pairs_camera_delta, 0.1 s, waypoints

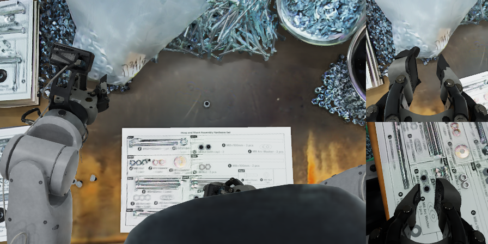R 54 163 992, -75 -4 66, 21 -96 18, 20. L -170 -84 885, 19 -61 77, 97 26 -3, 23. Camera 1047, 0 -18 -98

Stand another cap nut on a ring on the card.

R: position x=+17 y=-18 z=-8 rotation rx=-0.5 ry=+2.7 rz=+0.3 grip=-1 | L: position x=+35 y=+6 z=+24 rotation rx=-2.3 ry=+0.1 rz=+5.6 grip=-4
